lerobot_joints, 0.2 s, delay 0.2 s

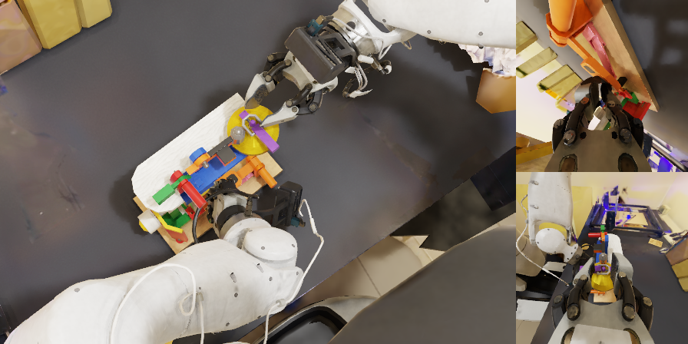R joints 21 -40 -40 -81 -40 -54 -45, 438 -110 290, -6 98 -20, 100 8 6, 29. L joints -10 -97 48 -92 51 11 -61, 442 -19 57, 72 -6 -69, -56 54 -63, 0. Camera 208 46 1001, 22 -15 -96, -56 -83 0
{"right_j1.pos": 21.3, "right_j2.pos": -40.4, "right_j3.pos": -39.9, "right_j4.pos": -81.0, "right_j5.pos": -40.0, "right_j6.pos": -53.7, "right_j7.pos": -44.8, "right_grip.pos": 24, "left_j1.pos": -10.0, "left_j2.pos": -97.2, "left_j3.pos": 47.8, "left_j4.pos": -92.2, "left_j5.pos": 51.1, "left_j6.pos": 10.8, "left_j7.pos": -60.9, "left_grip.pos": 0}

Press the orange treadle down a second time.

{"right_j1.pos": 21.3, "right_j2.pos": -40.4, "right_j3.pos": -39.9, "right_j4.pos": -81.0, "right_j5.pos": -40.0, "right_j6.pos": -53.7, "right_j7.pos": -44.8, "right_grip.pos": 23, "left_j1.pos": -13.5, "left_j2.pos": -95.8, "left_j3.pos": 46.0, "left_j4.pos": -96.5, "left_j5.pos": 49.6, "left_j6.pos": 9.6, "left_j7.pos": -61.6, "left_grip.pos": 0}
